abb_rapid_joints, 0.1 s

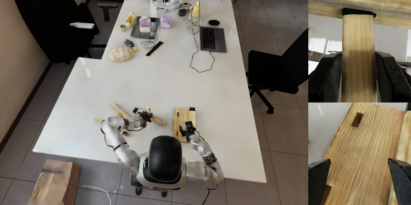R joints -2 -42 9 -38 62 56 -27, 298 -132 80, 79 24 -56, 30 -95 2, 52. L joints -83 55 -124 -6 62 18 -13, 368 90 61, 69 -38 -62, 36 92 -17, 26. Camera -146 40 1057, 52 3 -86, 9 -100 3
T_ROB_R: MoveAbsJ [-2.1,-41.7,9.2,-38.1,62.3,56.3,-27.5], vmax, fine, tool0;
T_ROB_R: g_MoveTo 51.9;
T_ROB_L: MoveAbsJ [-82.8,54.8,-124.2,-6.1,61.7,18.1,-12.6], vmax, fine, tool0;
T_ROB_L: g_MoveTo 25.7;

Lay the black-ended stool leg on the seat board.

T_ROB_R: MoveAbsJ [-13.0,-42.8,15.5,-33.1,62.2,59.8,-19.9], vmax, fine, tool0;
T_ROB_R: g_MoveTo 52.3;
T_ROB_L: MoveAbsJ [-82.3,54.9,-125.0,-6.0,61.4,17.4,-13.4], vmax, fine, tool0;
T_ROB_L: g_MoveTo 0.0;
